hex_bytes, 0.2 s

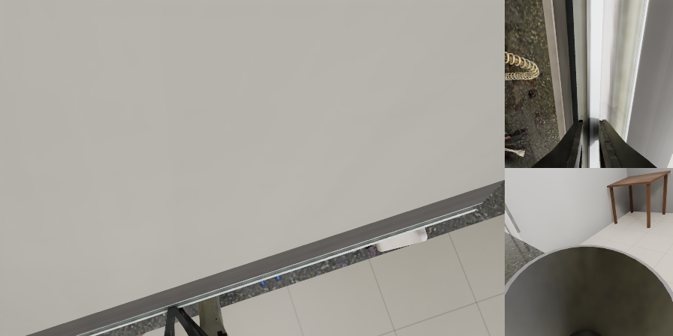R 501 1071 117, 90 10 -42, -44 23 -87, 62. L -117 631 -113, -31 -7 95, 2 -100 -7, 11. Camera 1226, 0 98 18, 100 0 0

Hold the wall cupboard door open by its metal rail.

A436F26ED962848B0791C8007FE7FB800800800FFF
